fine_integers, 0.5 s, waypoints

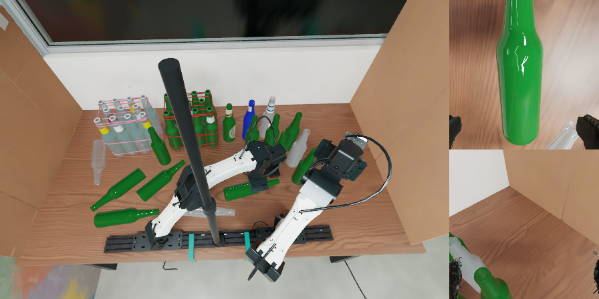R 168 -410 405, 67 -64 -38, -69 -73 0, 91. L 202 -154 155, 12 -2 -99, -97 -20 -12, 90. Camera -200 -23 1008, 55 -1 -84, -4 -100 -1
16805,-40980,40456,21454,-8561,14440,9106,20234,-15376,15533,-23781,19433,-1657,9037

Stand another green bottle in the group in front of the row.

16730,-41071,40442,21502,-8537,14416,9078,20264,-15212,14293,-23712,19107,-1178,9066
